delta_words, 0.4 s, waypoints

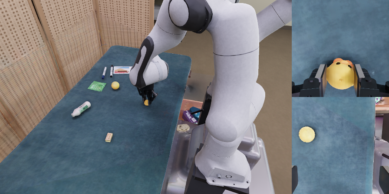R 147 460 997, 3 100 1, 95 -2 -32, 85. L 10 736 798, 0 100 0, 78 -1 -62, 28. Camera 767, 0 66 75, 100 0 0

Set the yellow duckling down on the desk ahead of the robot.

L left 1 down 1 away 2 tipaway 0 close 28
